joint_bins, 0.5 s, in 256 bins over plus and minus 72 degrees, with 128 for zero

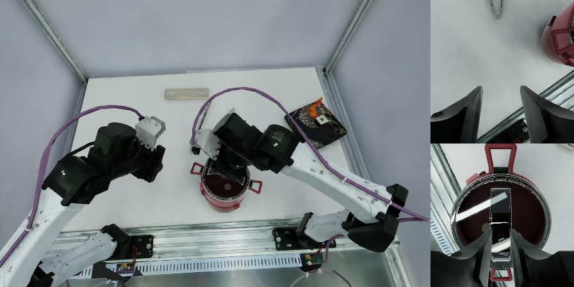R joints 54 82 87 -66 -9 -13, 166 -40 232, 17 49 -86, 94 -34 -1, 24. L joints -37 58 70 -60 -1 0, 200 159 250, 56 -40 -72, -59 -81 -1, 49. Camera -86 -7 876, 47 -2 -88, -5 -100 -1

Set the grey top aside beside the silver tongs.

116 143 169 96 117 107 0 128 128 128 128 128 128 140
